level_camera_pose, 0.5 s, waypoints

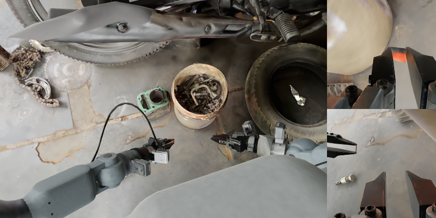R 188 1033 187, -86 45 25, 50 64 58, 17. L 32 1060 178, 66 64 41, 4 51 -86, 13. Camera 1190, 0 96 28, 100 0 0
R547758297414545525550564558017 L508765294566564541504551414013

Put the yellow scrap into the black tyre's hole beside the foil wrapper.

R536760294410538521543571555016 L517763294568559544505556418006
